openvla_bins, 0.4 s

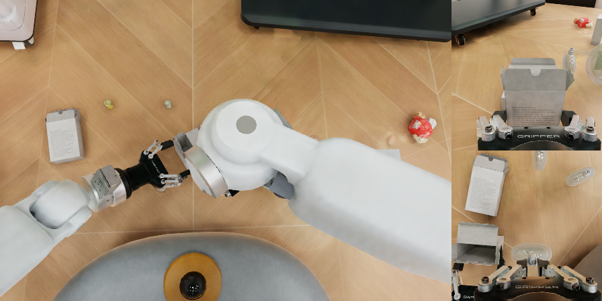R -19 60 582, -11 23 97, 60 79 -12, 14. L -98 10 706, 67 -32 66, 53 84 -13, 74. Camera 776, 11 -22 -97

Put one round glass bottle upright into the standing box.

122 123 122 128 131 140 22 126 129 137 130 128 130 176
